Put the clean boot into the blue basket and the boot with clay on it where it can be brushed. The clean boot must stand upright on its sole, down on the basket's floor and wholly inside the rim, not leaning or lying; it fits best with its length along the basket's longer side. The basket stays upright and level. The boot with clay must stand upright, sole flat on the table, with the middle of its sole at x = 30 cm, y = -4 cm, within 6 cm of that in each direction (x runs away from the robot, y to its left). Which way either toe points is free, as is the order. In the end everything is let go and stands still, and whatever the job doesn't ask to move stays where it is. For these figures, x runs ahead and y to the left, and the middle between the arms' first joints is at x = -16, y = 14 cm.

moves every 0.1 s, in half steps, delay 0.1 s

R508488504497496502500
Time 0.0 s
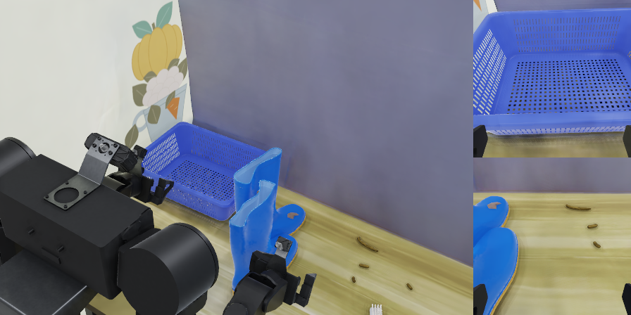C536 R532751485553536577582500443099e476761382 L448752567552536577582502443099e373764478

R516480509492492506500 L496504501
R543436526487482506500 L496504501
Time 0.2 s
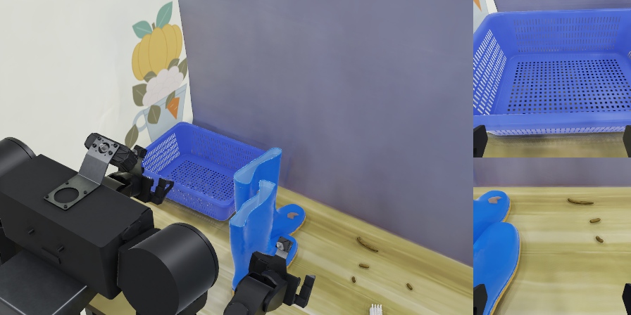C536 R532752486549542576584502445099e480761384 L448752567552536577582502443099e373764478

R559406539481476508500 L497502500
R573378556481478504500 L497502500
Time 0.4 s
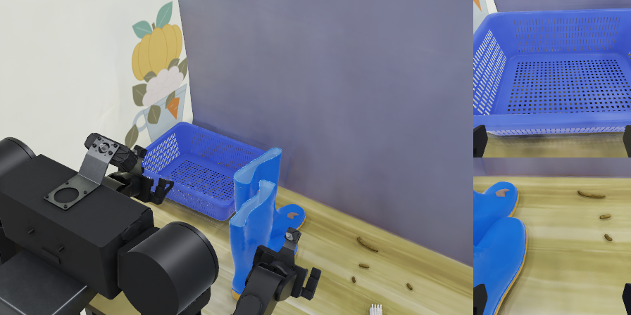C536 R536746489538552576589503454099e493760390 L448752568552536577582502443099e373764478

R566380566480478509500 L497502500
R549394583479484512500
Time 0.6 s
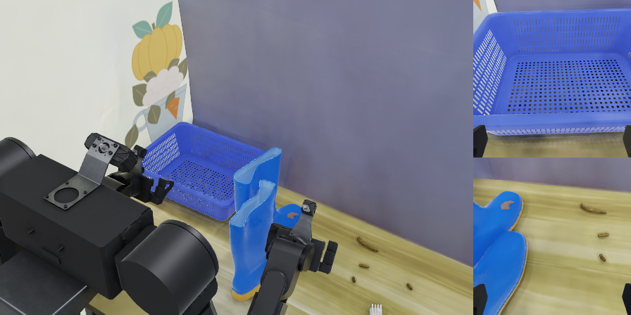C536 R541733495529559576592504462099e510757402 L448752568552536577582502443099e373764478

R542412591472492512500e699368592
R506430596472496515500e726298557
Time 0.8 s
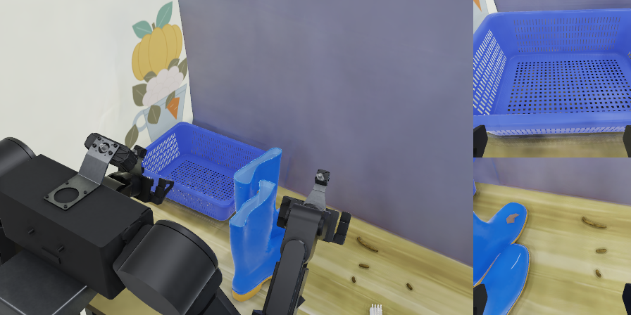C536 R544725502523564574593508464099e523749411 L448752568552536577582502443099e373764478

R508446575460500502500
R475458579461506508500
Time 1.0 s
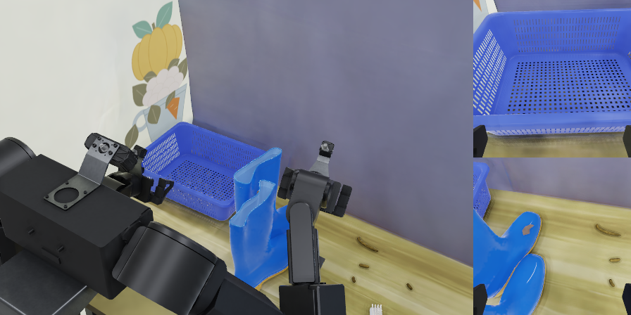C536 R545716512519574565592509462099e547724420 L448752567552536577582502443099e373764478

R449464587462510509500
R429472577455518512500e527258650
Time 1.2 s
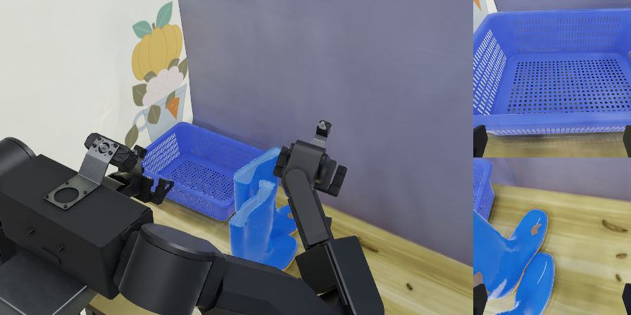C536 R537713520514582555591512459099e556701430 L448752567552537577582502443099e373764478

R422470577452528514500
R409472576458526513500
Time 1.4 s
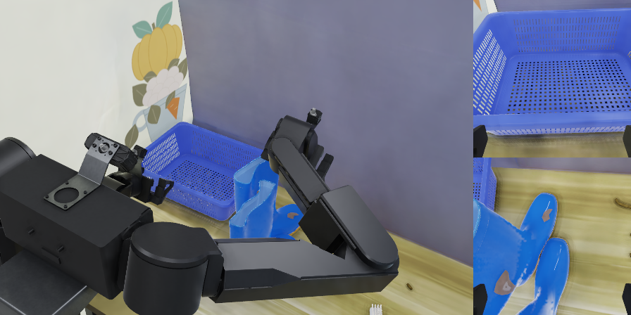C536 R531710526512592538584511447099e556680445 L448752567552537577582502443099e373764478

R405484567464526515500
R445496541475522513500
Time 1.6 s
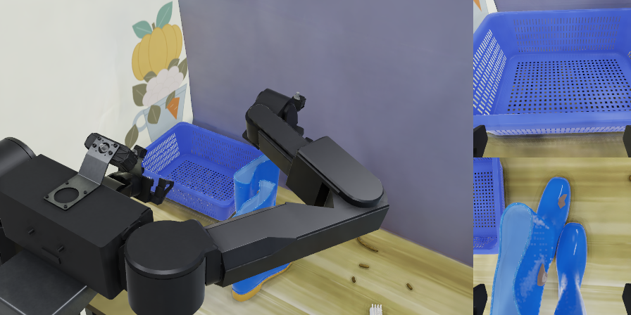C536 R522708531509596528581510442099e551669455 L448752567552537577582502443099e373764478

R473496528485516506500
R490496514492510503500
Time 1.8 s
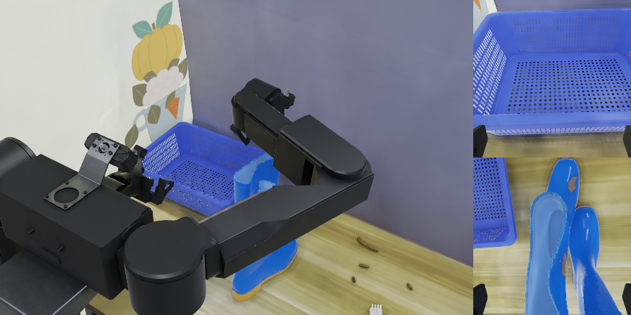C536 R516708534506598519576508435099e546662463 L448752567552537577582502443099e373764478

R501496509
R495498506
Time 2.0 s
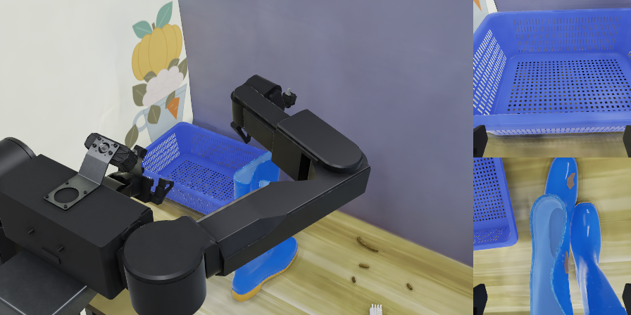C536 R516708535506598518574507434099e545661464 L448752567552537577582502443099e373764478

R493498505
R493498505
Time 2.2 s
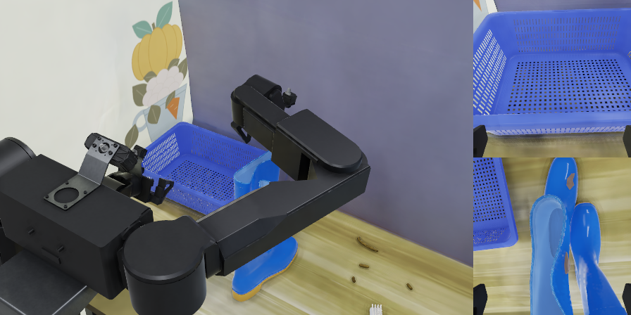C536 R516708535506598518574507434099e544661465 L448752567552537577582502443099e373764478

R495498503
hold
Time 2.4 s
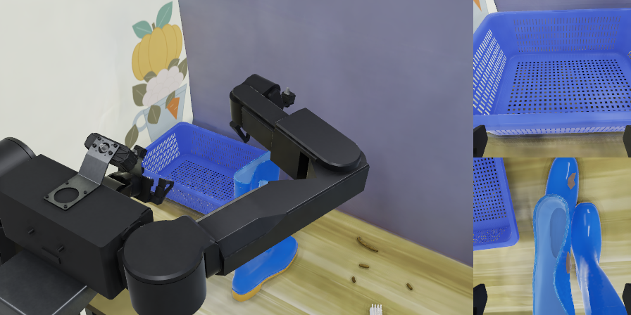C536 R516708535506598518575507434099e544661465 L448752567552537577582502443099e373764478

hold
hold
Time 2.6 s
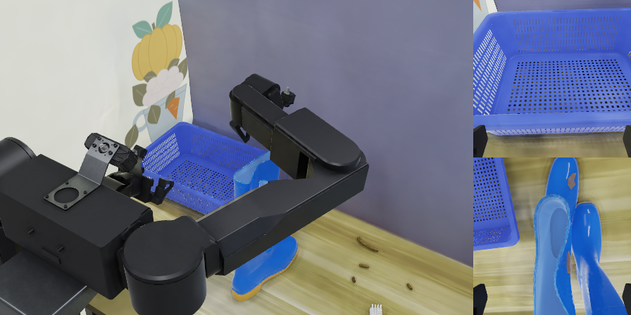C536 R516708535506598517574507434099e544661465 L448752567552537577582502443099e373764478

hold
R502512503
R506522505
R507554507498504501489
R509584509497504502489
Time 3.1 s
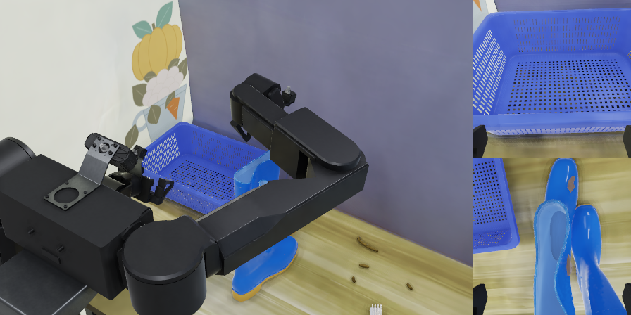C536 R517709537508598518574507433094e544663466 L448752567552537577582502443099e373764478

R505596507494504502483e498550511
R505580507497504502489e497534510
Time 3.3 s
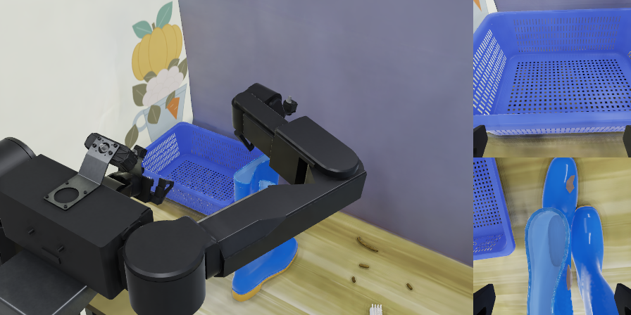C536 R517719538507598517572507431083e544667467 L448752567552537577582502443099e373764478

R505548504497502500488
R502538503498502501495
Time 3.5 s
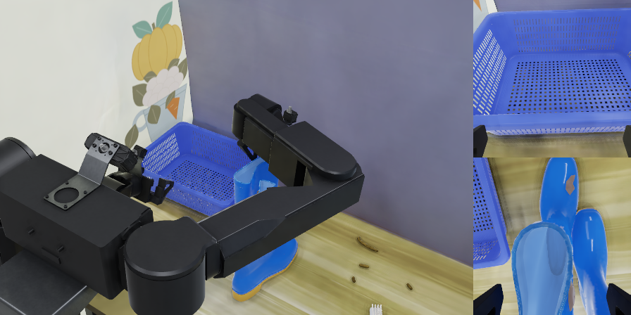C536 R518722538508598516572506431075e543668467 L448752567552537577582502443099e373764478

R496534498497500502460
R495524496497498502460
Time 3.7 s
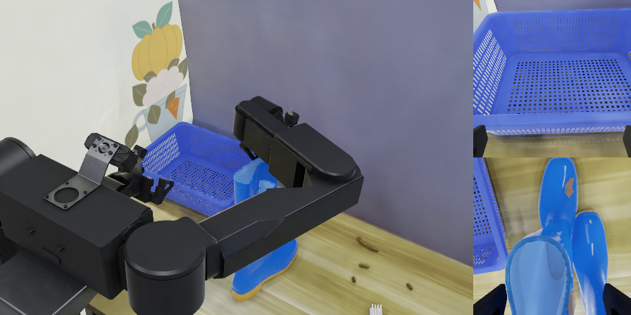C536 R519725538508598516572505430057e543670468 L448752567552537577582502443099e373764478

R499512498498498501460
R499510498500500500464
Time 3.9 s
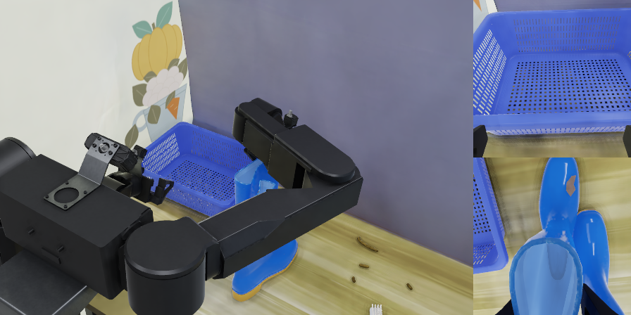C536 R518725539508598516572505431030e543670468 L448752567552537577582502443099e373764478

R500510500500500500471
R499510498498500501471
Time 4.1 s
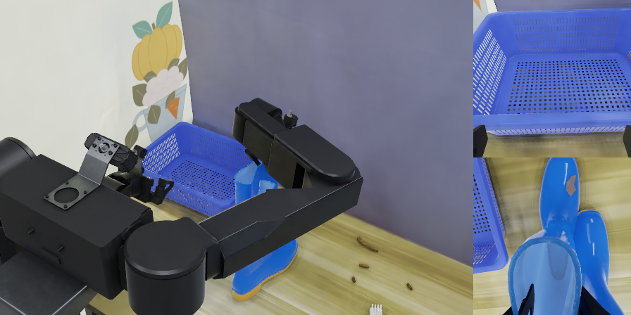C536 R518725539508598516572505431030e543670468 L448752567552537577582502443099e373764478

R498512497498500501471
R499504498
R499496498
R499480498
R500462500e498450497
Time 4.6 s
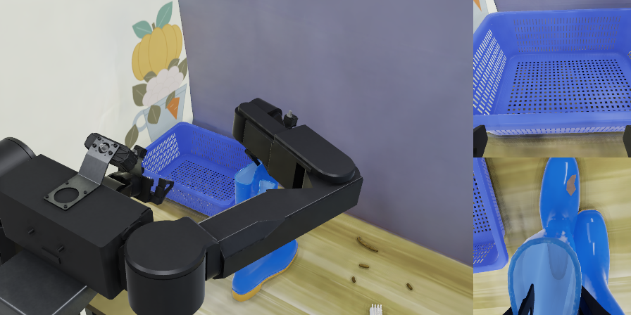C536 R518725538507599515572505431030e543669468 L448752567552537577582502443099e373764478

R500458500e496446498
R505454504
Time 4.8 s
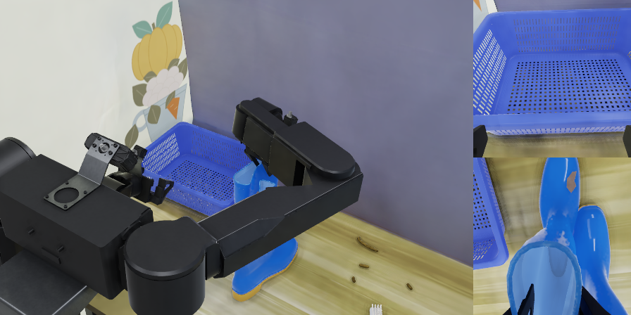C536 R517724537505599512572505431030e543667468 L448752567552537577582502443099e373764478

R507462507507500495490
R506468508507500495490
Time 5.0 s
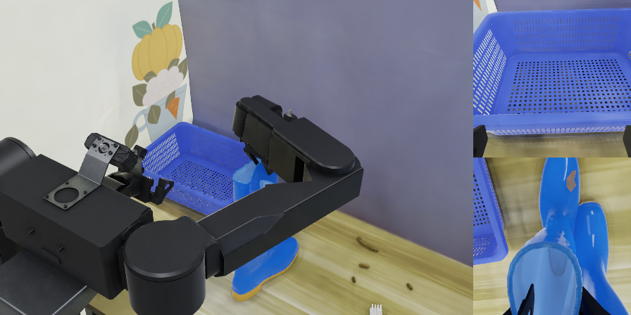C536 R517723537505599512572505431030e543666468 L448752567552537577582502443099e373764478

R505468507507500495490
R505468507505500497490
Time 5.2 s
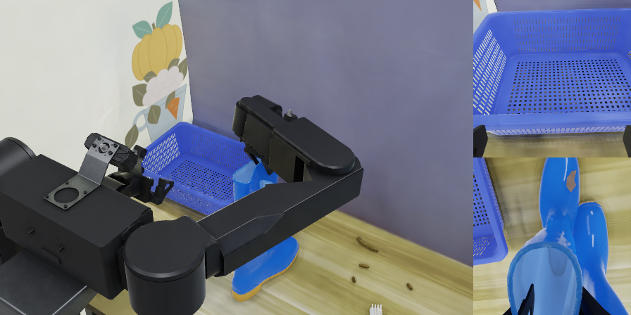C536 R517723537506599512572504431030e543666468 L448752567552537577582502443099e373764478

R503468508505498497490
R504468509507498495490
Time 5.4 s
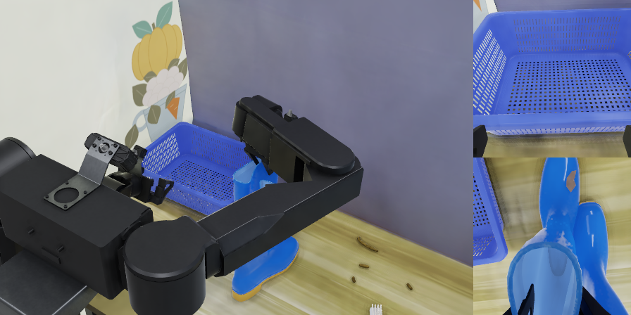C536 R518723537506599512572504431030e543665468 L448752567552537577582502443099e373764478

R503476508506500498490
R501490502
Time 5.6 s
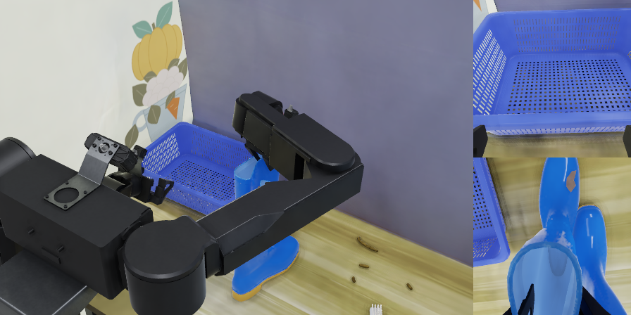C536 R518720538507599514572505431030e542663468 L448752567552537577582502443099e373764478

R500496500
hold
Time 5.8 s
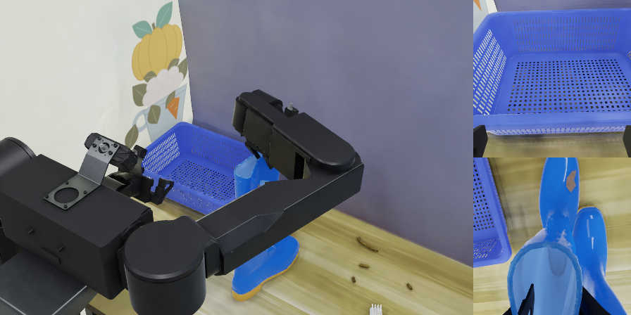C536 R518720538507599515572505431030e542663468 L448752567552537577582502443099e373764478

hold
hold
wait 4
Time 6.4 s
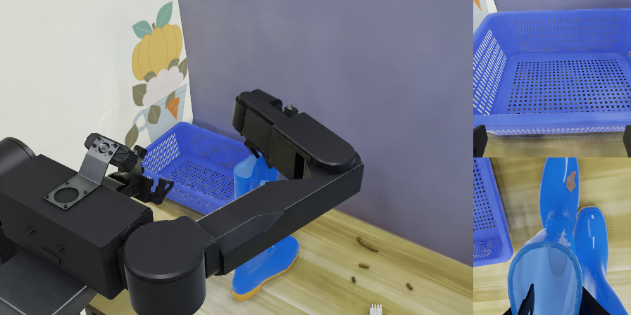C536 R518719538507599515572506431030e542663468 L448752567552537577582502443099e373764478

R503488505
R505476511
R522440524
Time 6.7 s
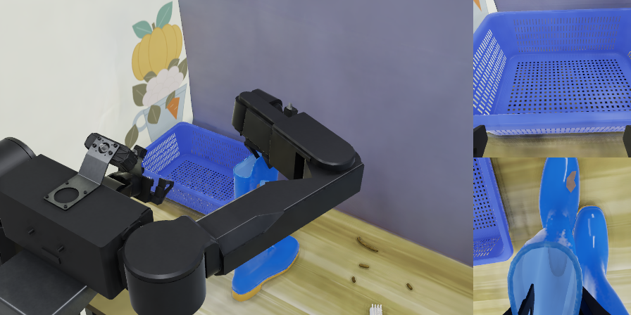C536 R517718538506599514573506432030e542662467 L448752567552537577582502443099e373764478

R541414535
R563398527502506496490e479398488
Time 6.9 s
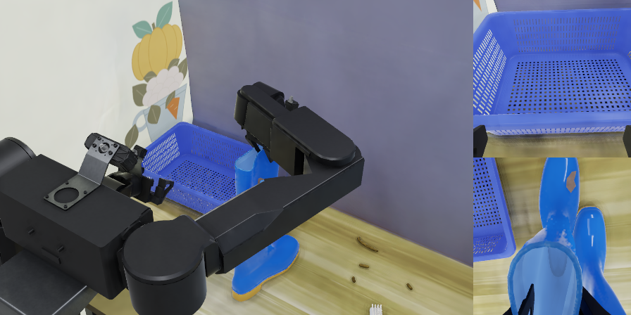C536 R520711541506599515574506433030e541655467 L448752567552537577582502443099e373764478

R574402512e483398475
R596418477499504496490
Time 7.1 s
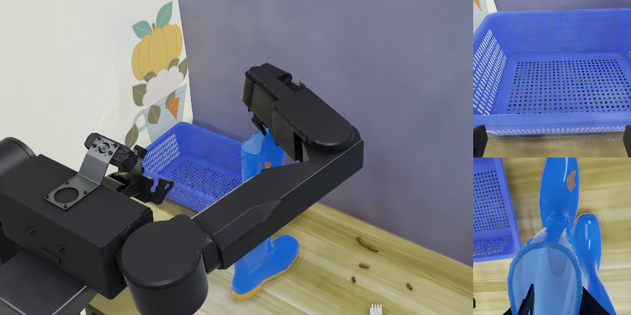C536 R523701542505599514575506435030e540646465 L448752567552537577582502443099e373764478

R613440452500506497490
R610474413498506501490
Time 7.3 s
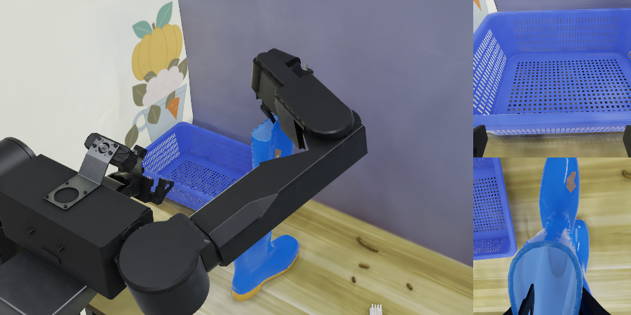C536 R532694539506599515576506435030e542641459 L448752567552537577582502443099e373764478

R587494398499500498490
R543522387497492500490e548488391
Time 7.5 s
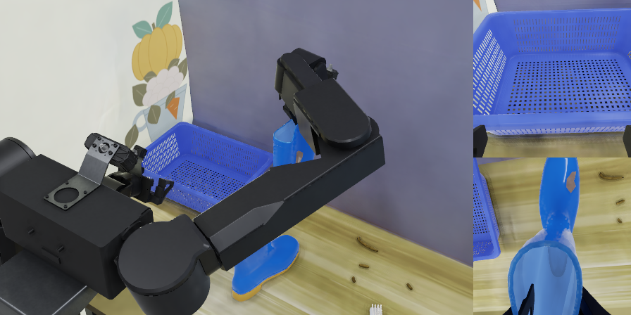C536 R542693529506599515575506434030e547640449 L448752567552537577582502443099e373764478

R518536387497490500490e539492395
R498554389494488499490
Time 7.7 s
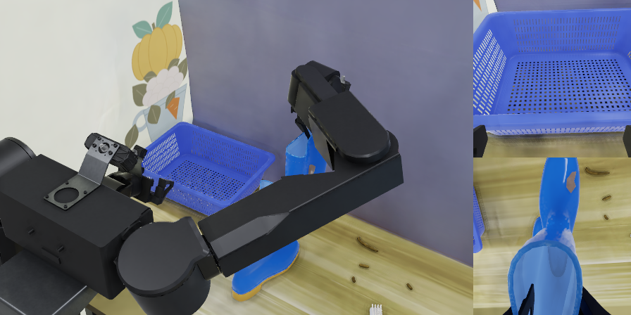C536 R545696519506599515577505436030e551640439 L448752567552537577582502443099e373764478

R491570396497490502490
R480592412495492503490
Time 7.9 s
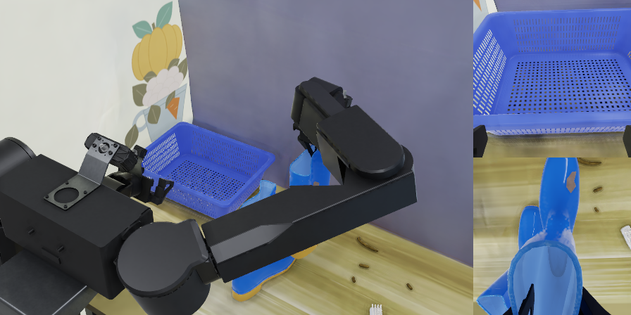C536 R545700510508598517579505439030e555642430 L448752567552537577582502443099e373764478

R475612420493494505490
R477604443492494506490
